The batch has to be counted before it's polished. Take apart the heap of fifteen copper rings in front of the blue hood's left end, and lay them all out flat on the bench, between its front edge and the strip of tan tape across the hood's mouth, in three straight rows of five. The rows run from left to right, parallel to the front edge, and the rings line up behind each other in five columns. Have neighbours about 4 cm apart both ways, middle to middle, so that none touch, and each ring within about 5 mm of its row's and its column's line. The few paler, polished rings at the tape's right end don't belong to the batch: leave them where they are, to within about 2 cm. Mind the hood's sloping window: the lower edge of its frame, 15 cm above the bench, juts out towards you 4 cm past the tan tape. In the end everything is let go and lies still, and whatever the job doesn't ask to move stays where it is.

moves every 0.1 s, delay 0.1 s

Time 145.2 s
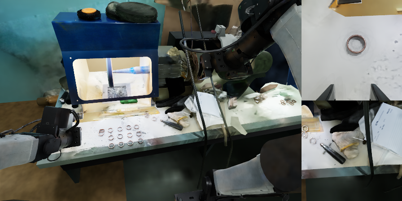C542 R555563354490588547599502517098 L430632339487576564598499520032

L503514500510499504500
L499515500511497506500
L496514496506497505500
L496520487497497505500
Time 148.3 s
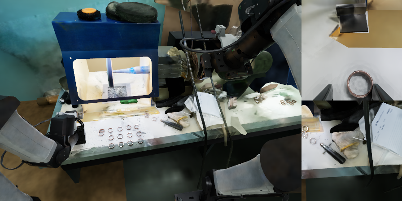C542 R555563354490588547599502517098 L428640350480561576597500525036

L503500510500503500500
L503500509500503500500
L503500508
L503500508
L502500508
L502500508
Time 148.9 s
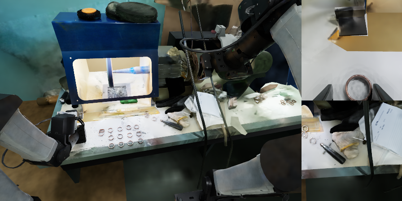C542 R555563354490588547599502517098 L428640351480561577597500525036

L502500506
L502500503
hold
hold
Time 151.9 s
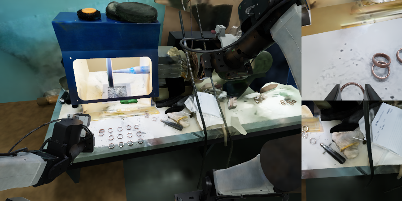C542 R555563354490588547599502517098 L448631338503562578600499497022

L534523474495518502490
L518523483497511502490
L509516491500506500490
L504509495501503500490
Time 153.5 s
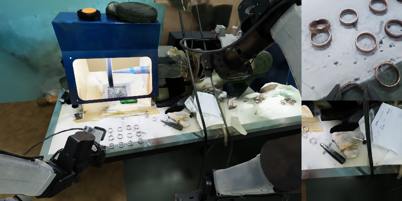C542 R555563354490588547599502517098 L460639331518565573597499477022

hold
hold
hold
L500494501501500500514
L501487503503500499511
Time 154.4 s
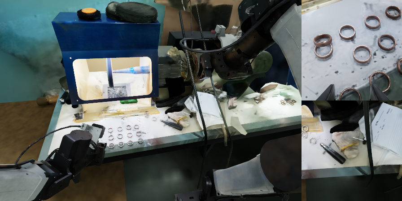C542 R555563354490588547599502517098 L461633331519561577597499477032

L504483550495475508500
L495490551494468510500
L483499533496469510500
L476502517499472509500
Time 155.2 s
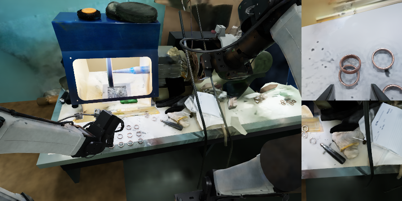C542 R555563354490588547599502517098 L457634343481572566598517509032

L500492510503495499500
L501493510503496499500
L500495508502497499500
L499498503
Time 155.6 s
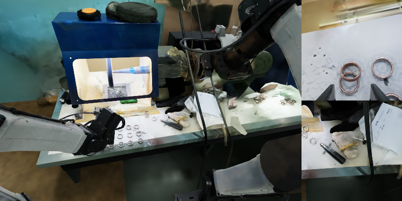C542 R555563354490588547599502517098 L457633345480571568598516513032

hold
hold
hold
hold
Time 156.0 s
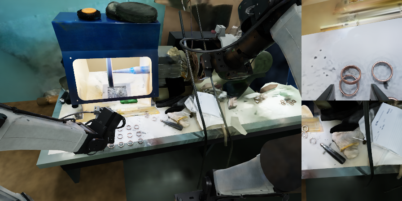C542 R555563354490588547599502517098 L457632346479570568598516514032

hold
L494503508502497499500
L488506516504494498500
L487510518504493498500
L488512514503494499500
L493511508501497500500
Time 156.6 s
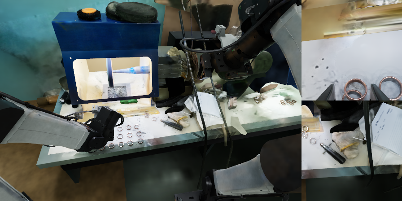C542 R555563354490588547599502517098 L455635350477568569597513519032

L494510504
L499507501
L501505499499501501500
L501503499
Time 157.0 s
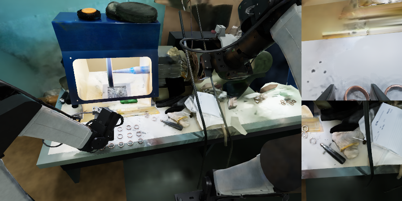C542 R555563354490588547599502517098 L454638351475568569597513521032

L501502500
hold
hold
hold
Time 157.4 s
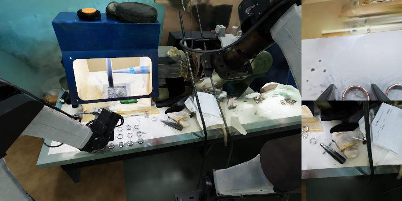C542 R555563354490588547599502517098 L454638351475569568597514521032

hold
L501500500500500500481
L501500500500500500481
L502492501502501499491
L504485502504501498491
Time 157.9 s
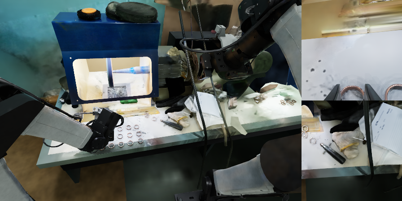C542 R555563354490588547599502517098 L454638351475569568597514521022

L505480501505502497491
L505475499506502496490
L500484489505506497490
L494497478503509497490
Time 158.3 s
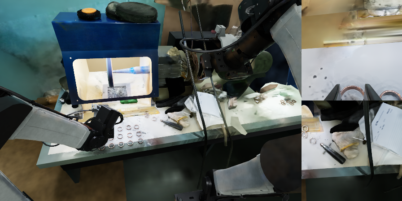C542 R555563354490588547599502517098 L455633353478565573597509521022

L492510467502517497490
L494516462501523497490
L501521467500526498490
L510525473499528499490
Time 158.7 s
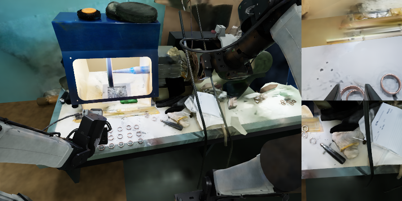C542 R555563354490588547599502517098 L453631346492558581600502509022

L515522482499524500490
L516519486499519500490
L511516488497513501490
L504518486495508502490
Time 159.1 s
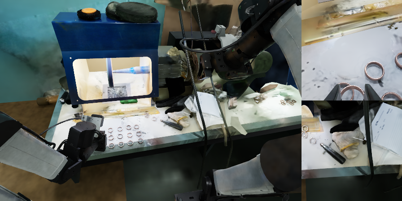C542 R555563354490588547599502517098 L457634345509553584600499490022

L500516486494505502490
L499512487495504501490
L498510488496503501490
L498510488496503501490
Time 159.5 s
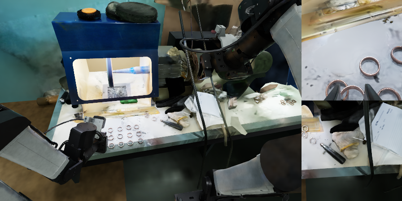C542 R555563354490588547599502517098 L458635345511554583599500487022

L498509488496503501490
L498509488496503501490
L498507491497502500490
L499502495
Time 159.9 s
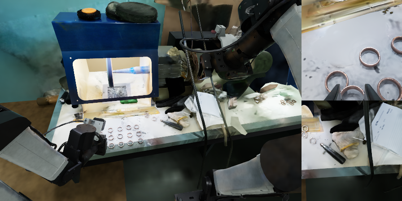C542 R555563354490588547599502517098 L458638342512557581599500485022

L500500498
hold
hold
L500498501
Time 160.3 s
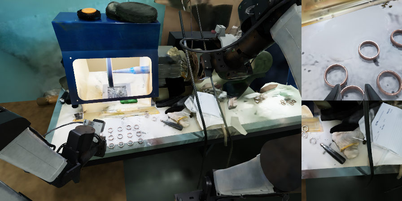C542 R555563354490588547599502517098 L458638341513558580599500484022

hold
hold
hold
hold
L500494501502500500514
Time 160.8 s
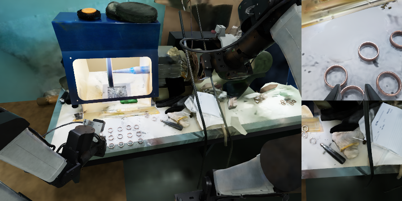C542 R555563354490588547599502517098 L458638341513558581599500484022

L500488503504500499511
L501479503506500498506
L501476502506500498500
L504479503503499498500
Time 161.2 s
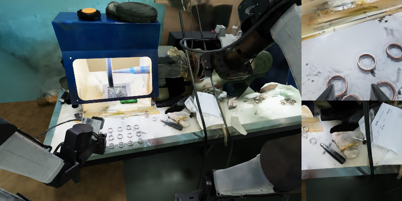C542 R555563354490588547599502517098 L458633343514553584599498484033

L507483505499498498500
L510483514494492497500
L514472527494486495500
L508478525490479496500
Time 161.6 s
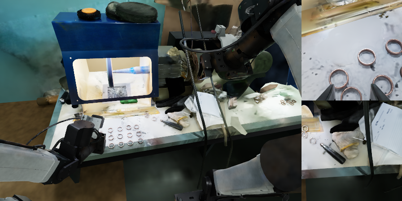C542 R555563354490588547599502517098 L458632342511561579599499487032

L498492516485475498500
L489507502484476500500
L487514493486479501500
L493508496494486500500
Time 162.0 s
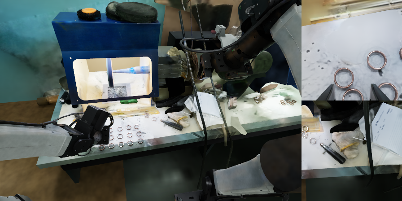C542 R555563354490588547599502517098 L455634341492579561600503509032

L500499505500491499500
L504493509503495499500
L505493509503497499500
L505493509503498500500
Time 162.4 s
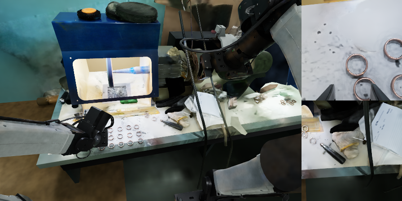C542 R555563354490588547599502517098 L454636340489580559599502515032

L505493509503498500500
L504494507
L502497504
hold
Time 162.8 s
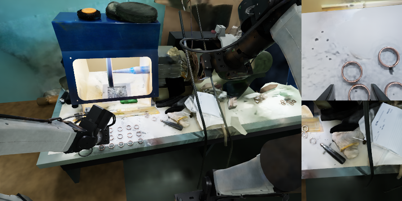C542 R555563354490588547599502517098 L455634342489579561599502516032

hold
hold
hold
L496503507501498499505
L490506514502495498505
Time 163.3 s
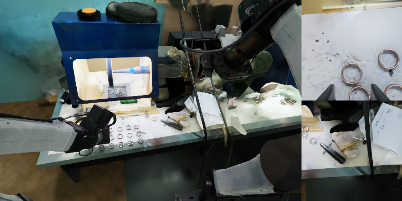C542 R555563354490588547599502517098 L455634342488578561599502517033

L490509515503495498500
L490511514502495499500
L494512507
L494512503499498500500
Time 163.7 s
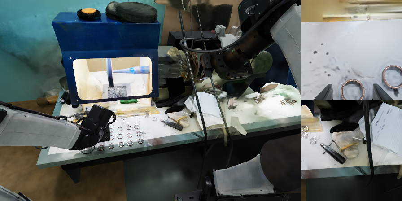C542 R555563354490588547599502517098 L454637347487577563598500521036

L497508501499499500500
L499506499499500500500
L500504500
L499502500
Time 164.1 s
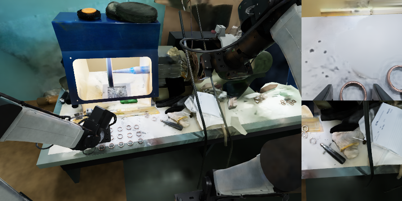C542 R555563354490588547599502517098 L454640347486577562598501521036

hold
hold
hold
L499501500500500500476
L499501499499500500476
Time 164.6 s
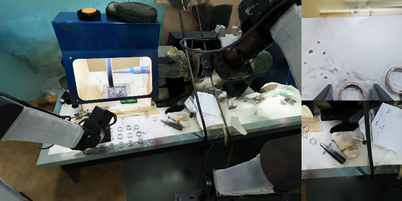C542 R555563354490588547599502517098 L454640347486577562598500521030

L500494500501500499489
L500486502503500498492
L500481501505501498492
L500477501506502498492
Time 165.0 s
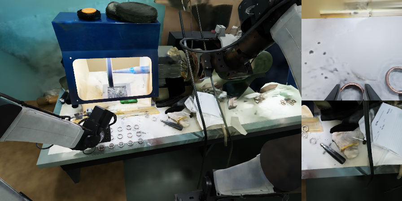C542 R555563354490588547599502517098 L454638348487576563598500521022

L498492499504506501490
L496510497502510504490
L497517498501512505490
L500520498500513506490
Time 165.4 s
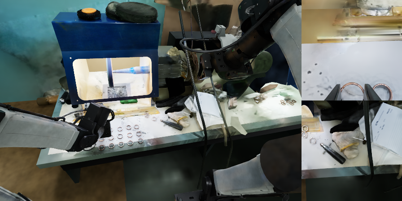C542 R555563354490588547599502517098 L455633351491569572598495517022

L501518496498510505490
L498518491495507505490
L496517488494505504490
L496513489495503503490
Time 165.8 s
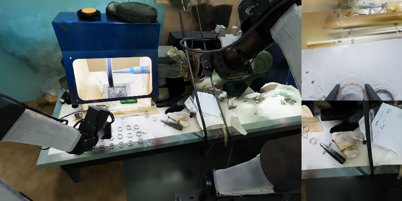C542 R555563354490588547599502517098 L456636353494568573599498510022

L496512489496503502490
L496511490496502502490
L496511490496502502490
L496511490496502502490
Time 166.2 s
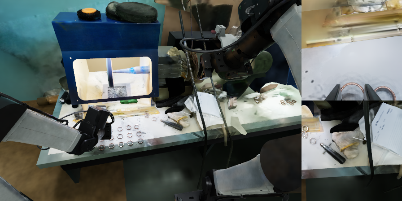C542 R555563354490588547599502517098 L456636353495568573600498509022

L496509492496502501490
L498505495
L499502497
L500501498
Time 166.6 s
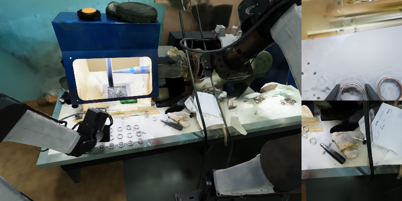C542 R555563354490588547599502517098 L455638351495570571600499507022

hold
hold
hold
hold
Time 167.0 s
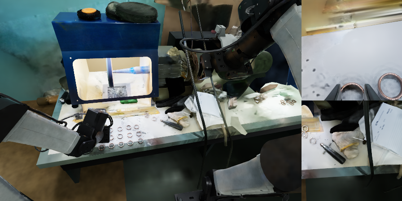C542 R555563354490588547599502517098 L455639350495571570600500507022

L500494501502500500514
L501488502503500499511
L511462503508501496507
L521437504513503493500
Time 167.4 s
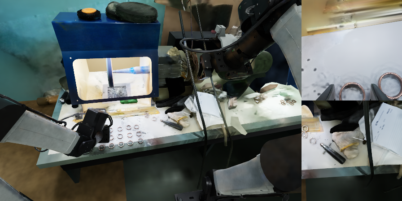C542 R555563354490588547599502517098 L455638350495571570600500507032

L545413499513504490500
L566400494510505489500
L566422480500501492500
L554450467492495496500
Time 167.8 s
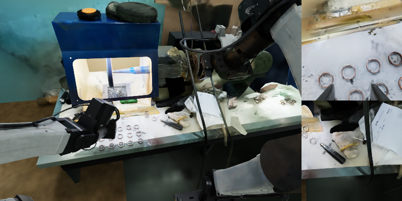C542 R555563354490588547599502517098 L468618344504571570600498497032

L527483463488488500500
L510495470490484501500
L503494488497485498500
L507488501503489495500
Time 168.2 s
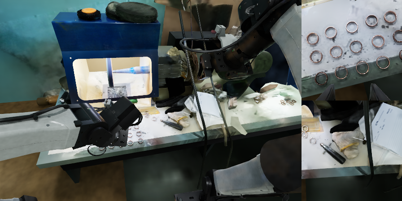C542 R555563354490588547599502517098 L475615329495583555600505501032

L509485508506493494500
L508486508505495496500
L508487508505497497500
L508487508505498498500
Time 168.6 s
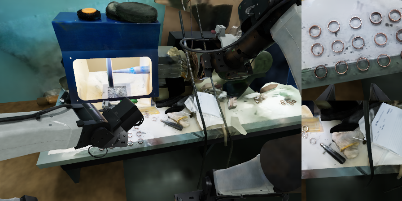C542 R555563354490588547599502517098 L475614328494584555600502507032

L506489506504498498500
L504494504
L502497502
hold
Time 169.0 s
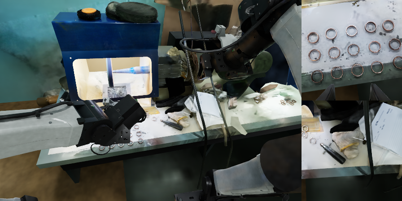C542 R555563354490588547599502517098 L477612330494582558600500510032

hold
hold
hold
hold
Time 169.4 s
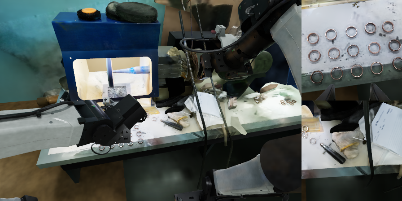C542 R555563354490588547599502517098 L477611330494581558600500510032

hold
hold
hold
hold
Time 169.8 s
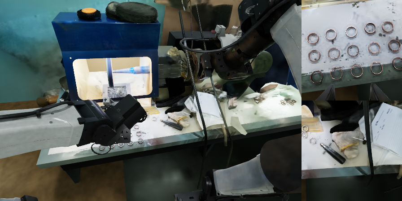C542 R555563354490588547599502517098 L477611330494581558600500510032

hold
hold
hold
hold
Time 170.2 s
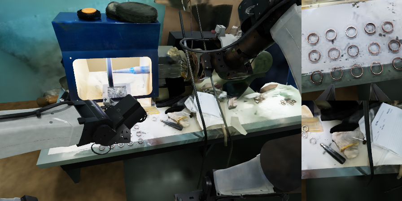C542 R555563354490588547599502517098 L477611330494581558600500510032

done
